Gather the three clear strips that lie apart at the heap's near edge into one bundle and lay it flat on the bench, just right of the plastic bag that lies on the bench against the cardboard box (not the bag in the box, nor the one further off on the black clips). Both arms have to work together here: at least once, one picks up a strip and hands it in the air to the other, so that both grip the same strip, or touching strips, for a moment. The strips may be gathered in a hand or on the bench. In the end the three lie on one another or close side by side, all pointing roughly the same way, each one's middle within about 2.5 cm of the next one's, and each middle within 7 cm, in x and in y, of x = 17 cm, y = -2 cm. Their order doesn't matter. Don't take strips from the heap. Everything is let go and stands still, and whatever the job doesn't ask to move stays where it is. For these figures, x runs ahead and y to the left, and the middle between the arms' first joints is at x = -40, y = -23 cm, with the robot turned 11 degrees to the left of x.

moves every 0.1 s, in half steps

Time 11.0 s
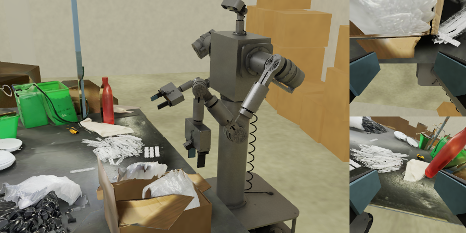C520 R468676794414538465453472584082e585649851 L519672598498600498466501594082e560646608

R500504483495510492483
R502512465489520483483
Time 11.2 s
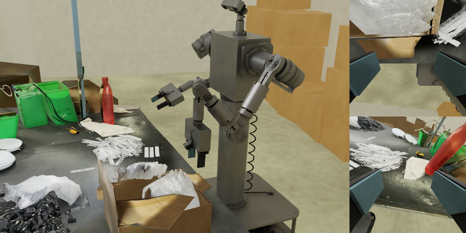C520 R468677793414542469457476587070e585652846 L519672598498600498466501594082e560646608

R502512449483526481493
R502512441481532476500e472542409
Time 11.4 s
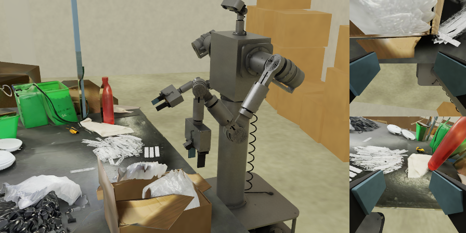C520 R468678789415545474463483591067e585655839 L519672598498600498466501594082e560646608

R500514430476536472500e457544391
R500512419474540471500
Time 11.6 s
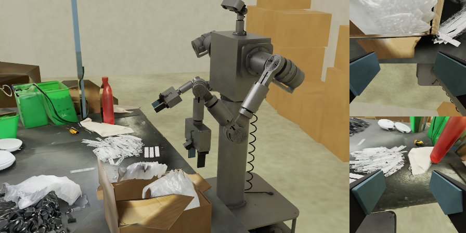C520 R468680780417554484480497598066e579660823 L519672598498600498466501594082e560646608

R501516409472546466500
R502518403469548463500e417516361
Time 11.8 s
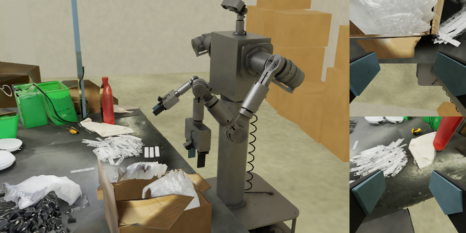C520 R469683771424564493499510599066e573662805 L519672598498600498466501594082e560646608

R501520398468550460500e355528415
R495514398471550464500
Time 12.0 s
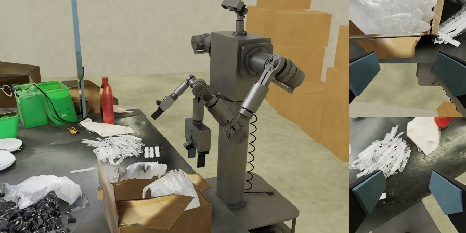C520 R469686760434575499522521595066e558664796 L519672598498600498466501594082e560646608

R494516395469552463500
R494520394468554460500e337476440
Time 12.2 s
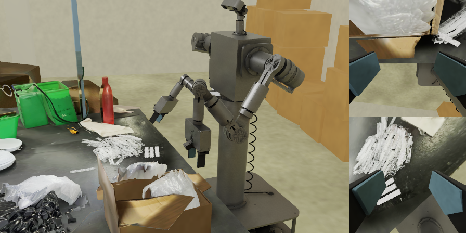C520 R469688749447585501545527585066e541663788 L519672598498600498466501594082e560646608

R495520398470552461500e354462451
R492518401469550463500
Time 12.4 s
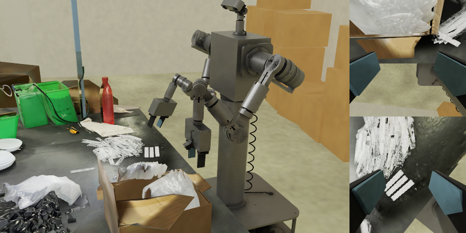C520 R469691738461592500566528570066e526658783 L519672598498600498466501594082e560646608

R496526407471550462500
R500530408471550462500
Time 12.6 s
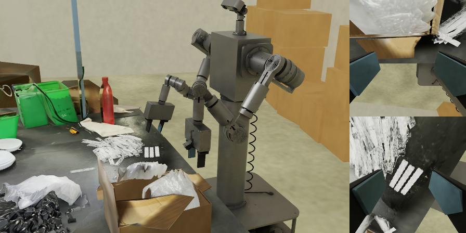C520 R469694728475597495582524552066e517653780 L519672598498600498466501594082e560646608

R499532421474546467500
R503534427475540470500
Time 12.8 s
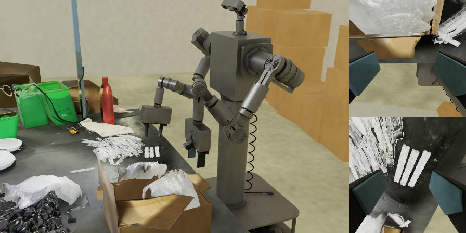C520 R468698720486598489592517535066e511649778 L519672598498600498466501594082e560646608

R503538439479538471500
R500538453482534474500
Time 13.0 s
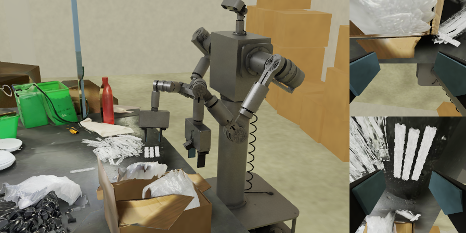C520 R468701715492598484597511523066e508648777 L519672598498600498466501594082e560646608

R501538468484526479500
R505540481485522482500
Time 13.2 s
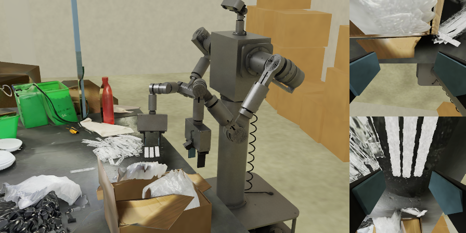C520 R468705710499597476599503510066e507647777 L519672598498600498466501594082e560646608

R505526491493512489500e488502515
R504510500e488498510
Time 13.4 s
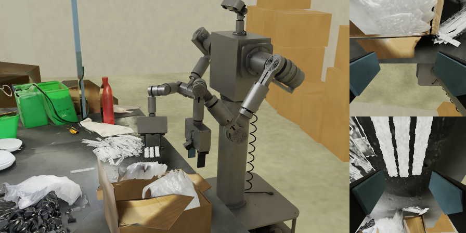C520 R469707709502597474600500507066e506647778 L519672598498600498466501594082e560646608

R503504503
R505502498
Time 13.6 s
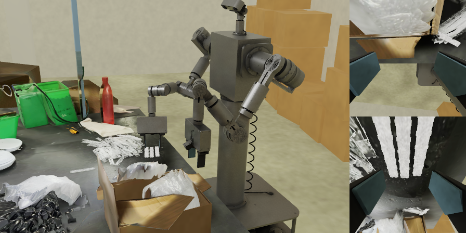C520 R469707709502597474600500507066e505647778 L519672598498600498466501594082e560646608

R505504498
R504504500
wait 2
R501502479496500499460
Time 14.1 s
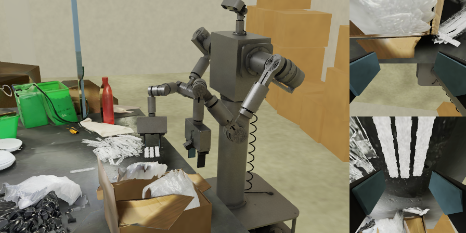C520 R469708709502597474600500507059e505646778 L519672598498600498466501594082e560646608

R500504460494500500460
R501512445492500499460
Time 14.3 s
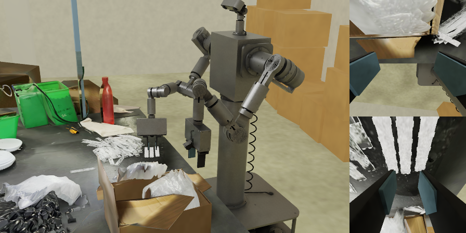C520 R469709703502596471600500506027e505644775 L519672598498600498466501594082e560646608

R503518435490500498467e471460481
R500524453493500502479
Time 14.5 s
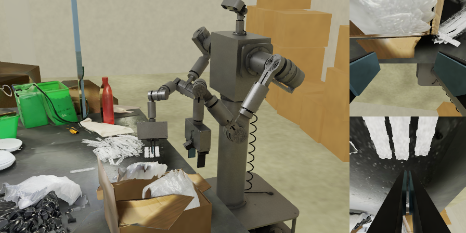C520 R469710696503594467600500507001e503641773 L519672598498600498466501594082e560646608

R497530473495500502500
R498526493
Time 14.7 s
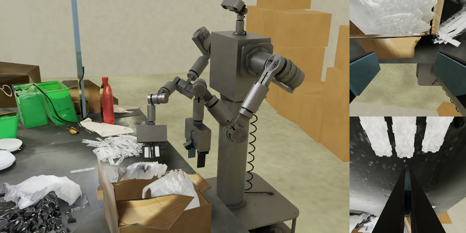C520 R469714694502594465600500506000e502639773 L519672598498600498466501594082e560646608

R498516512
R500508511e487500512
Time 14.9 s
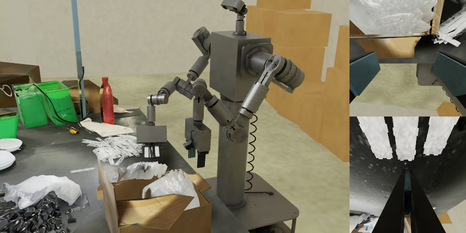C520 R469715695502594465600500507000e502640773 L519672598498600498466501594082e560646608

R501504503e487494506
R497502503
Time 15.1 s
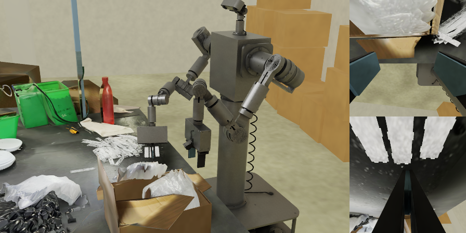C520 R470715695503594465600500507000e501640774 L519672598498600498466501594082e560646608

hold
hold
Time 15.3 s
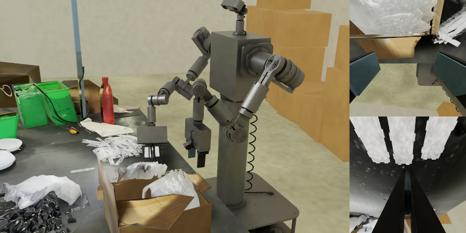C520 R469715695502594465600500507000e501640774 L519672598498600498466501594082e560646608

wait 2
R496500500
R490502503
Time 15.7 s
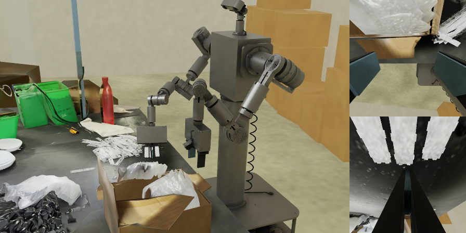C520 R469716696502594466600500507000e500639774 L519672598498600498466501594082e560646608

R495502502
R499502504
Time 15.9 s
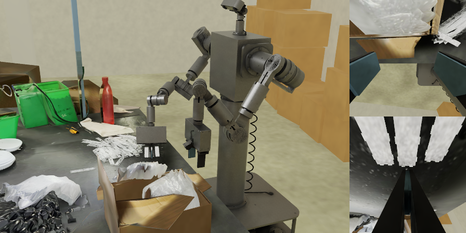C520 R468716696502594466600500507000e500639775 L519672598498600498466501594082e560646608

R499502515e482502521
R499502527e476508536
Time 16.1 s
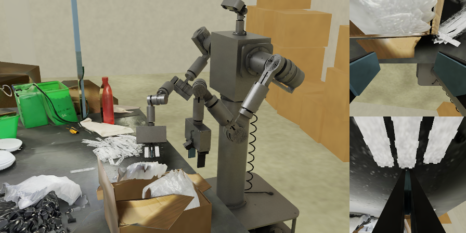C520 R468715697502594465600500507000e498640778 L519672598498600498466501594082e560646608

R497502537
R497502544
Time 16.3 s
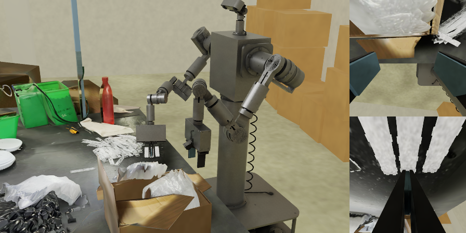C520 R467715702502594465600500507000e496642783 L519672598498600498466501594082e560646608

R498504540
R496502533
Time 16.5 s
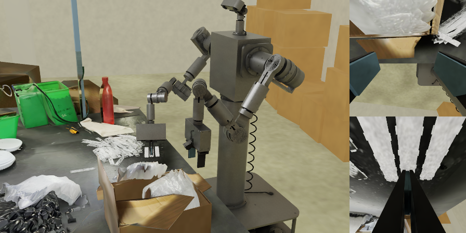C520 R467715705502594465600500507000e496644786 L519672598498600498466501594082e560646608

R498492518
R500480500e483488506
